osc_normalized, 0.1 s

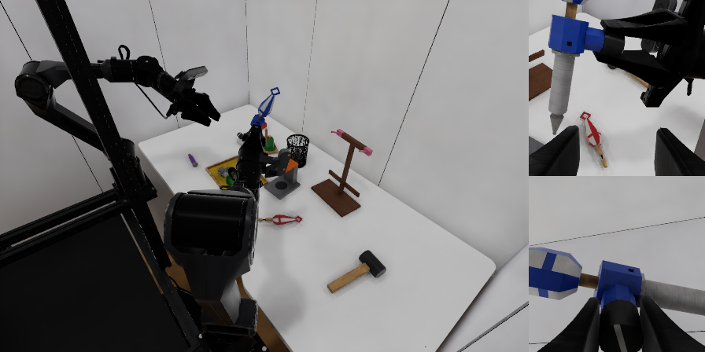R 271 -21 303, 69 71 12, -5 21 -98, 22. L 206 89 319, 36 -84 -39, -86 -46 20, 40. Camera -83 -512 696, 46 59 -67, 79 -61 0

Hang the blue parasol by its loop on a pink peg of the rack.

[0.065, 0.001, -0.054, -0.029, 0.014, -0.072, 1.00, -0.004, 0.018, 0.009, 0.000, 0.000, 0.000, 0.19]
